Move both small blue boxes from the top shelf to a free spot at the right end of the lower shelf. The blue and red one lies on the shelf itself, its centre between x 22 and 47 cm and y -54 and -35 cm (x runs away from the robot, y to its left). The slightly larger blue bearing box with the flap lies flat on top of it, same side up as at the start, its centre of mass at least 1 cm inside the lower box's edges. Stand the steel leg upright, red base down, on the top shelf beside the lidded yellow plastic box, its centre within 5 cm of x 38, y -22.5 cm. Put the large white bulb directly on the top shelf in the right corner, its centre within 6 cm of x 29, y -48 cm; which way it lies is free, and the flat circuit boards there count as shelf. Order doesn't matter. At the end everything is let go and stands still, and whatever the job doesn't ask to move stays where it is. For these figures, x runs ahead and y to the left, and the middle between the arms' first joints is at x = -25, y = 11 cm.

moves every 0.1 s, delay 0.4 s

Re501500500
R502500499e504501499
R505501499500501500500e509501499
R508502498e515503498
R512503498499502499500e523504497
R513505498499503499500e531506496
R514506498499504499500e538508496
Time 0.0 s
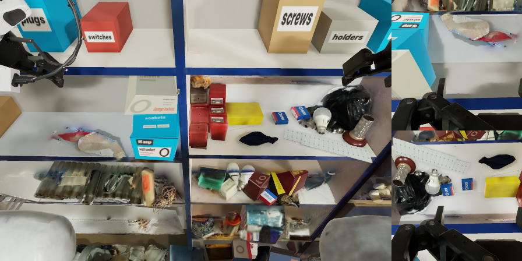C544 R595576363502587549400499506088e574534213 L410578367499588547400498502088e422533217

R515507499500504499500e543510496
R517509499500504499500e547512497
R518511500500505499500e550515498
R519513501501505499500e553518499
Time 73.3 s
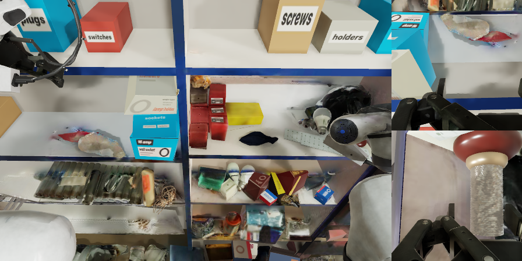C544 R661650410571545555439501579064e640539291 L410578367499588547400498502088e422533217

R501503499
R501502499
R501500498
R502499498
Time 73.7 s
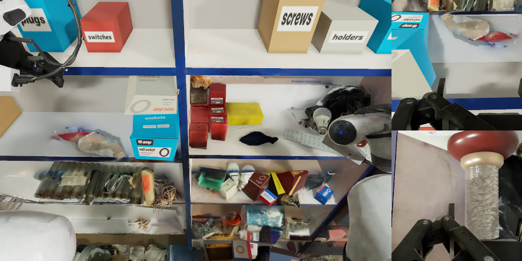C544 R661651412570544556437500578064e640540293 L410578367499588547400498502088e422533217

R502498498
R502498498
R501498498
R500498499
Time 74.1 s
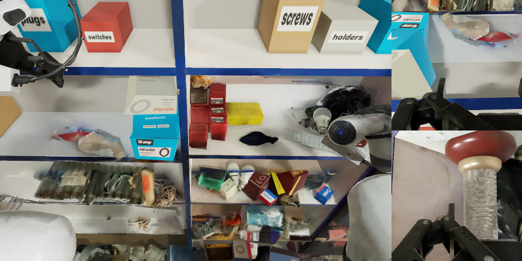C544 R661652413570544556438499578064e641541293 L410578367499588547400498502088e422533217

R499499499
R498499499
R498499499
R498499499
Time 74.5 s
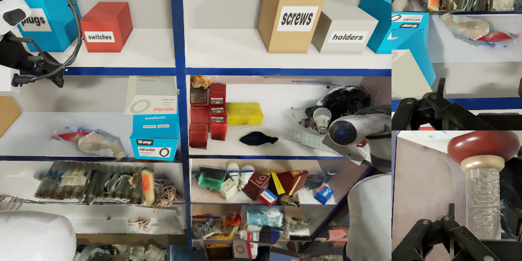C544 R661651412570544556438499579064e641541293 L410578367499588547400498502088e422533217

R498499499
R498500499
hold
hold
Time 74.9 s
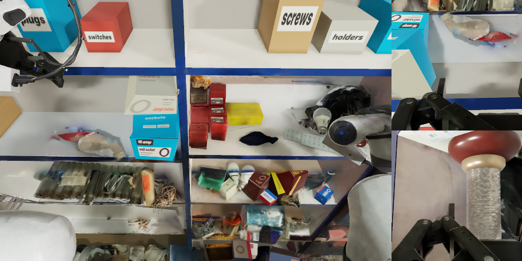C544 R661651412570544556438500578064e641541293 L410578367499588547400498502088e422533217

hold
hold
hold
R500500500500500500460
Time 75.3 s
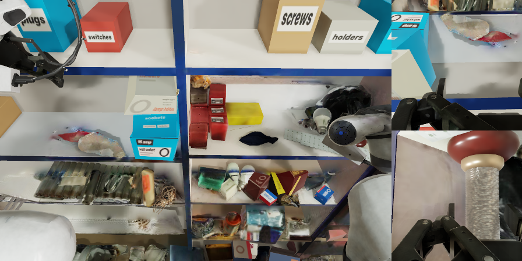C544 R661651412570544556438500578064e641541293 L410578367499588547400498502088e422533217

R500500500500500500460
R500500500500500500460
R500500500500500500460
R501500500500500500462
R501500500500500500462
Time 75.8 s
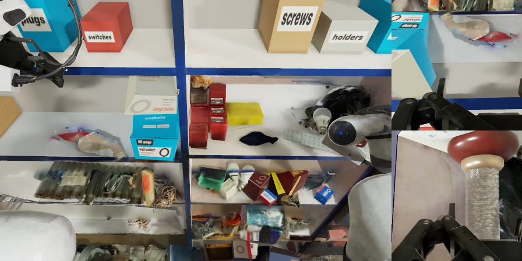C544 R661651412570544556438500578054e641541293 L410578367499588547400498502088e422533217

R501500500500500500462
hold
hold
hold
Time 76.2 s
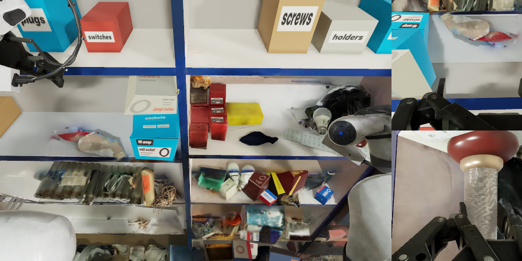C544 R661651412570544556438500578038e641541293 L410578367499588547400498502088e422533217

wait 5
R501499499
R501498498
R501496497
R501494496e491489500
R501492495e489485500
R501490494
R501487492
R500483490
R500479488
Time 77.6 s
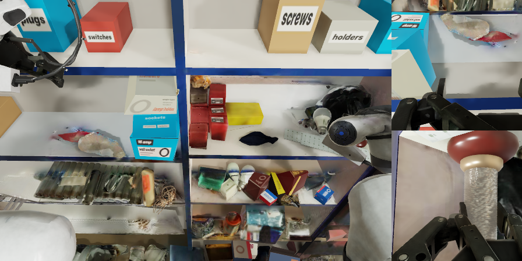C544 R661651412570544556438500578038e641541292 L410578367499588547400498502088e422533217

R499475486
R493472484e465459497
R488470483499500497490e460455499
R479470484500501496490
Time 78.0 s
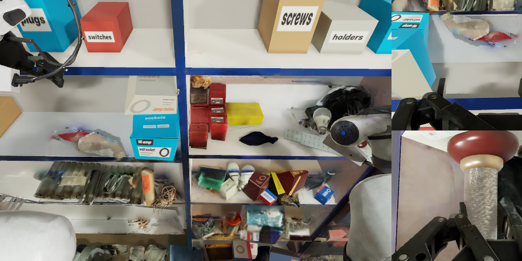C544 R661650411570545556438498578038e641540291 L410578367499588547400498502088e422533217

R470471485500501496490
R461473487501502496490
R456475488502502495490
R465480488502503495490
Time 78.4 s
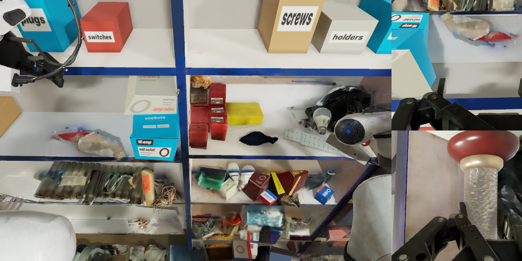C544 R660645409569544557437499578038e638536287 L410578367499588547400498502088e422533217

R464484491502502495490
R462486495502501495490
R456486499503500495490
R466488499503500496490
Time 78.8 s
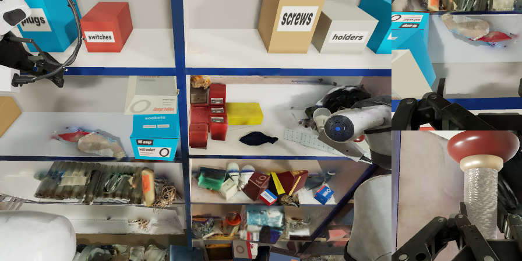C544 R649639408569542559436499577038e632529288 L410578367499588547400498502088e422533217

R465490501503499496490
R465491503502497496490
R459491506502496496490
R468493503502498496490e477488517
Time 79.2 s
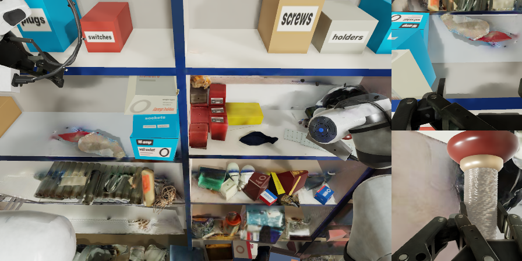C544 R638635408569539561434499575038e628526290 L410578367499588547400498502088e422533217

R466494506502497496490e479490518
R464496508502495497490
R462497510502494498490
R458498513502492498490
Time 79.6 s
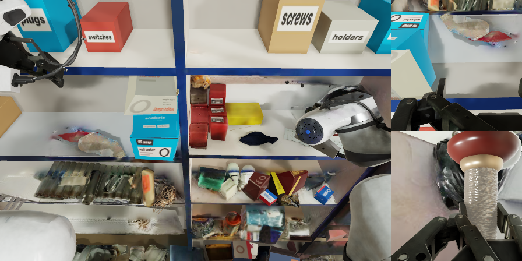C544 R627633411566536566430499571038e626526294 L410578367499588547400498502088e422533217

R456499517503491498490
R462499516503492498490
R462502520502491498490
R462506524502491499490
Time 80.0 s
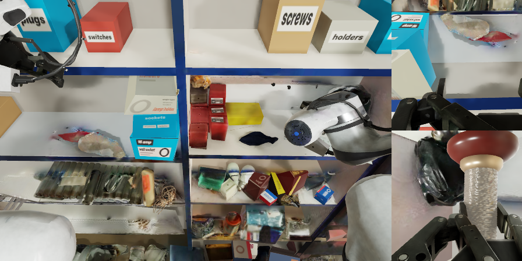C544 R617632414563534570425500567038e624526298 L410578367499588547400498502088e422533217

R470506521501492500490
R469512524500492501490
R467516526499492502490
R468523529497493502490
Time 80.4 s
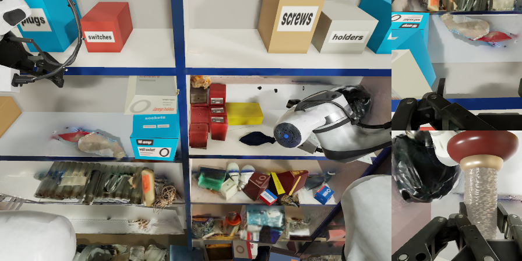C544 R605632419556532576419501559038e622526303 L410578367499588547400498502088e422533217

R469529531496493503490
R476533530494495503490
R483534528494497504490
R489527522495498503490
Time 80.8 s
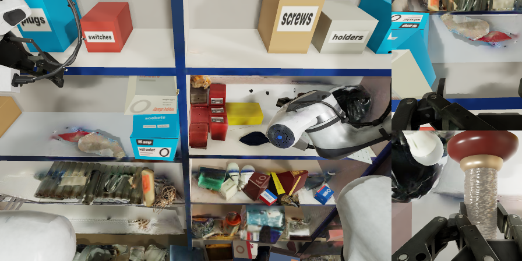C544 R597633424550531581415500553038e622529308 L410578367499588547400498502088e422533217

R491524520495498503490e497515521
R492521518496498502490e494511519
R492516516497498502490
R492513516498499501490
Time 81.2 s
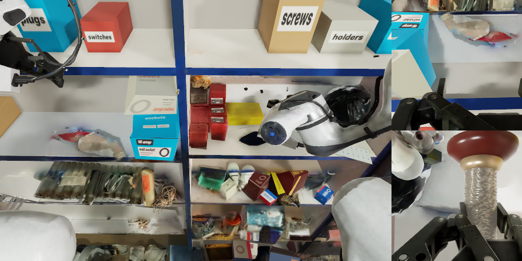C544 R591640431547536581413500550038e623535316 L410578367499588547400498502088e422533217

R491511515498499501490
R492511514
R492510512497499501490
R493510512497499501490
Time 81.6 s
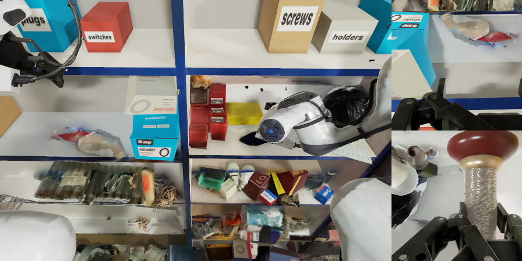C544 R591646434546540579413500550038e625539320 L410578367499588547400498502088e422533217

R493510512497499501490e489501512
R493509511e487500512
R493506510
R493504508
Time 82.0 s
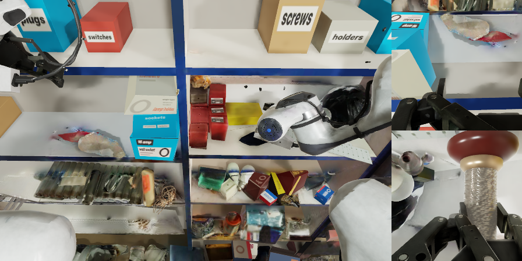C544 R590649436545542579413500550038e625542322 L410578367499588547400498502088e422533217

R494503506
R494503505
R494503505
R494503505
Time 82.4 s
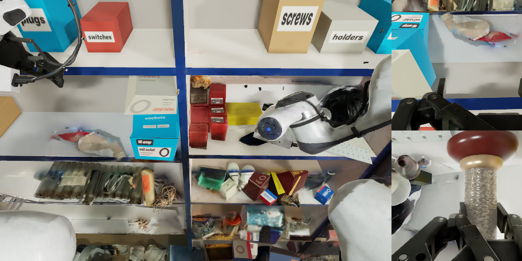C544 R590651437545543579413501549038e624543323 L410578367499588547400498502088e422533217

R495503504
R496503501
R498503499
R501502497
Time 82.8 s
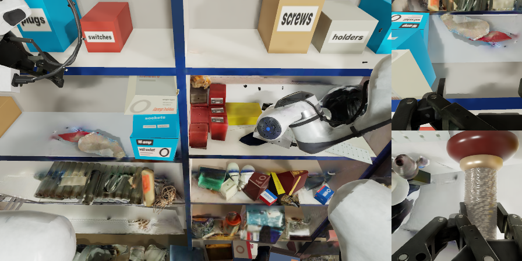C544 R590651438544543579413501549038e624543324 L410578367499588547400498502088e422533217

R502502496
R502502495
R502502495
R502502495
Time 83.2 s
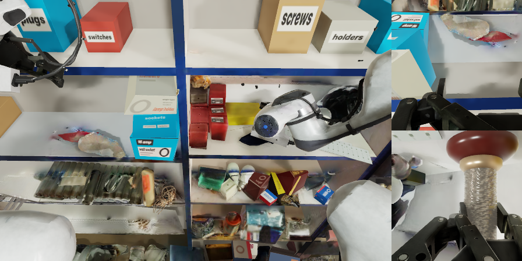C544 R588651440544543579413501549038e622543325 L410578367499588547400498502088e422533217

R502502496
R502502495500501501522
R502502495500500501522
R502502495500500501522
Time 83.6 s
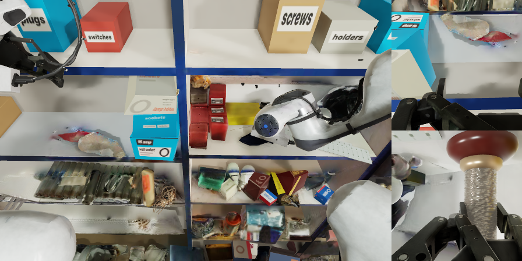C544 R588651440544543579413501548038e622543325 L410578367499588547400498502088e422533217

R502500496500500500515
R501495498
R500493499
R497494494502498500500
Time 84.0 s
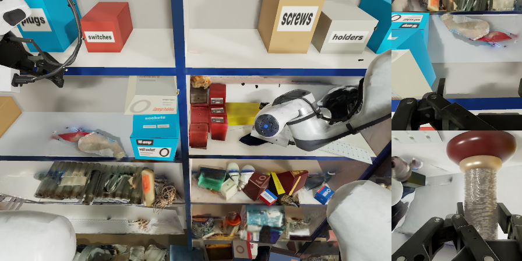C544 R588652439543545578412501548051e622543325 L410578367499588547400498502088e422533217

R495495489501496500500e495487493
R492497481501493500500e496483488
R490497475501490500500
R502498468499488500500
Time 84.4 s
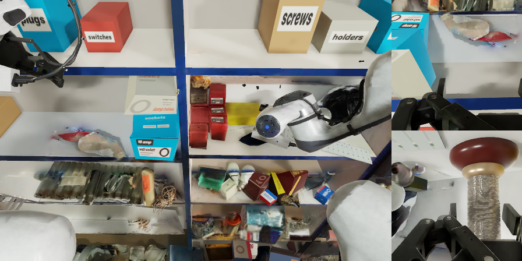C544 R588653439543546578412500548060e622543325 L410578367499588547400498502088e422533217

R513499464497488501500
R532498465494490502500
R544496469493492502500
R549494475493495502500
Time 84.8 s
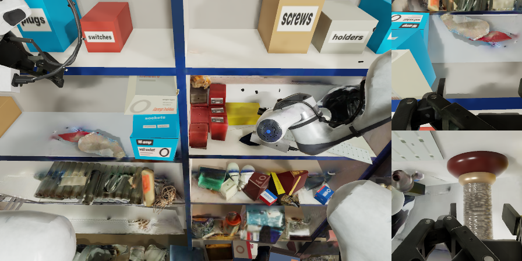C544 R585655434539547579410499544060e621540323 L410578367499588547400498502088e422533217

R548493480493496501500
R544494484493496501500
R540494488494495500500
R539495492494495500500
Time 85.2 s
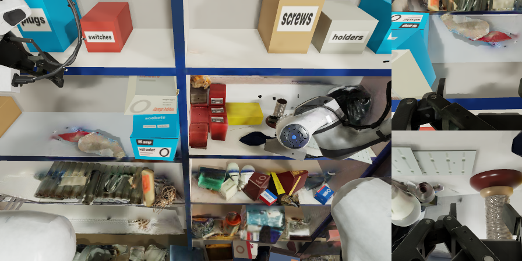C544 R593657424531555577408499538060e623534314 L410578367499588547400498502088e422533217

R539496494494495500500e514502480
R537498496494494500500e517506482
R536500497494494500500
R533503499495494500500
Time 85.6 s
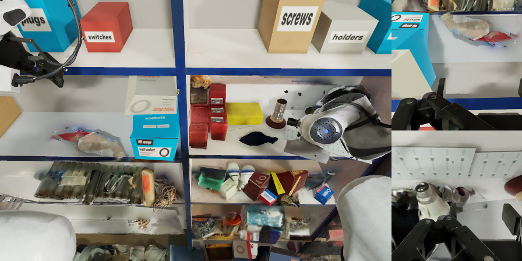C544 R607657417529563572408498538060e625529305 L410578367499588547400498502088e422533217

R529504501495493501500
R524505505496492501500
R520506508497490501500e526522493
R517506509497490500500e528525493
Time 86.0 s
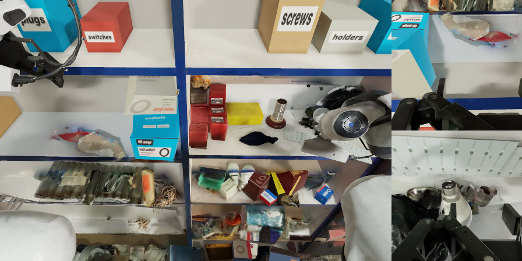C544 R617656414526568569407499536060e627528300 L410578367499588547400498502088e422533217

R514508509498491501500
R509510508499493502500
R505510507500495503500
R502509507500496502500
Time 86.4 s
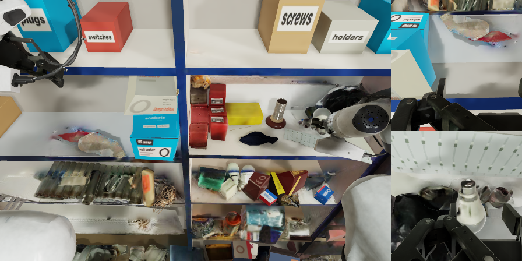C544 R625656414522571567405501531060e628529299 L410578367499588547400498502088e422533217

R501508506500497502500
R502506506500497501500
R502506505500497501500
R502506505500497501500
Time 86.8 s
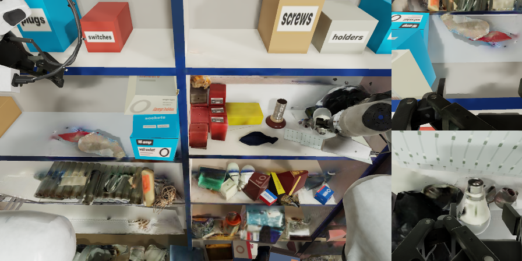C544 R627656414519572567404501526060e631532298 L410578367499588547400498502088e422533217

R500506503
R499505501
R499503500
hold
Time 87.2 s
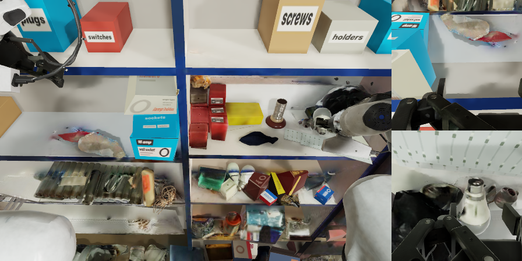C544 R627656415518572567403501525060e633533298 L410578367499588547400498502088e422533217

R499498500
R499496500
R499496500
R499496500
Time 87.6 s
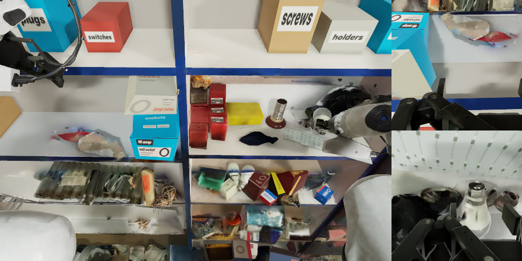C544 R628659416516572567403500524060e636536297 L410578367499588547400498502088e422533217

R500496500
R500496500
R501497499
R501497499
R501498498
R501498498
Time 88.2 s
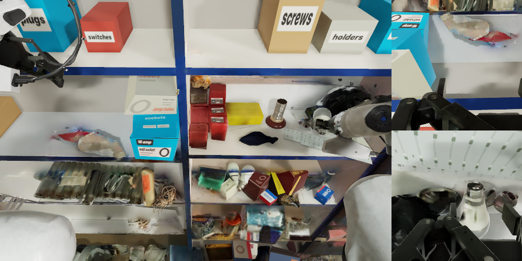C544 R627659416516572567403499523060e636537297 L410578367499588547400498502088e422533217

R501499498
hold
R499500498
R498501498
R498501498
R498501499
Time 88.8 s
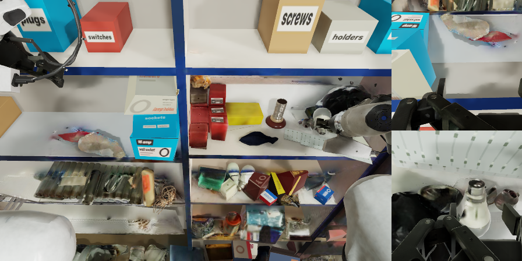C544 R628658416516572567403500523060e636536297 L410578367499588547400498502088e422533217

hold
hold
hold
hold
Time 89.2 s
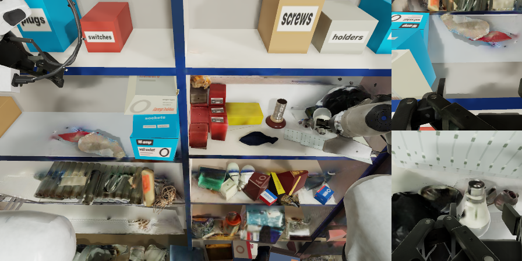C544 R628658416516572567403501523060e635536297 L410578367499588547400498502088e422533217

hold
R502506503
R503511506500499500500
R504517509
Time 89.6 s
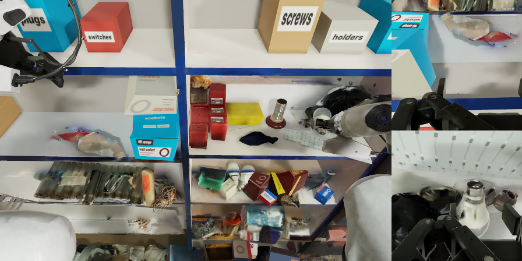C544 R627658416516572567403500523060e635536297 L410578367499588547400498502088e422533217

R505520512e521528504
R504520514e524532502
R503522514
R502523513501498502500
R502523513501498503500
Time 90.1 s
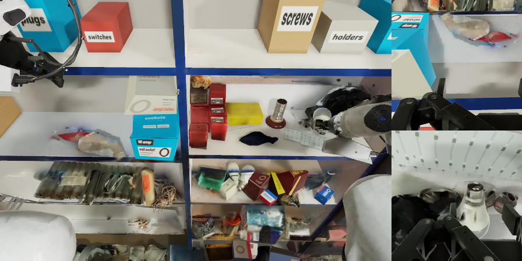C544 R627659416517573567403501523060e635536298 L410578367499588547400498502088e422533217

R502521512501498502500
R502521511
R502521511e525537496
R502519511e525536495
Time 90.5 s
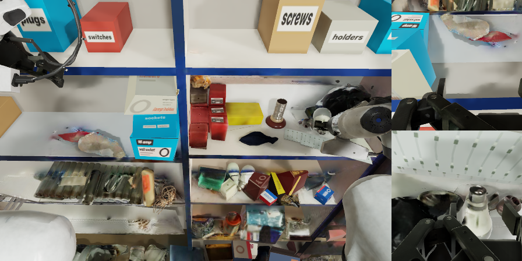C544 R628661417517572567403502524060e637538298 L410578367499588547400498502088e422533217

R501517510
R501513509
R502510508
R503508507
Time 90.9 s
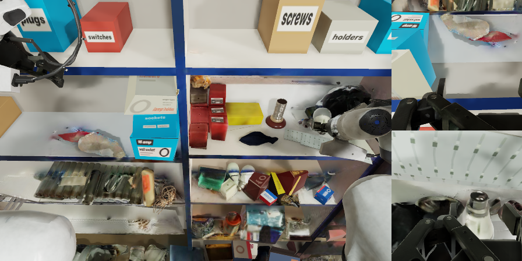C544 R628664418517573567403501523060e640542299 L410578367499588547400498502088e422533217

R503507506
R501507505
R496508504
R493509502500499503500
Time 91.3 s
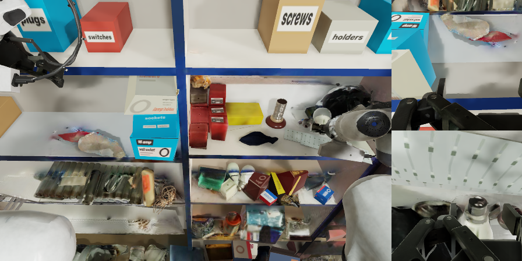C544 R628666419517573567403501523060e642545299 L410578367499588547400498502088e422533217

R491507501
R493505501
R496501500
hold
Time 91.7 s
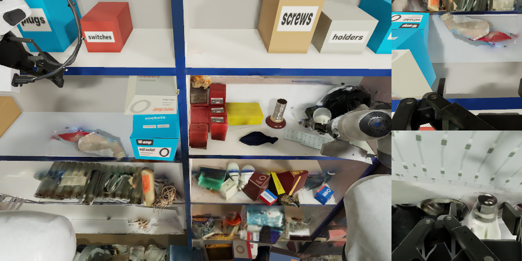C544 R631667420517572568403501523060e644548297 L410578367499588547400498502088e422533217

R501497499
R501497498
R501498498
R501498498
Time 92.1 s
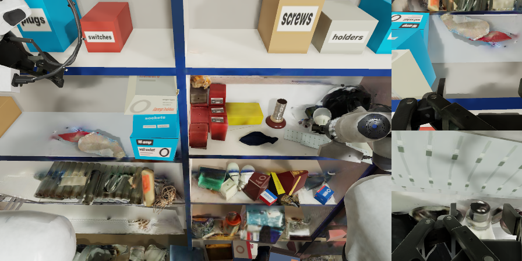C544 R628669421514572568402499522060e646552297 L410578367499588547400498502088e422533217

R501498498
R501498498
R501498498
R501498498
R500499498
R499500497
R498501497
R497502498
R498502498
R499502499
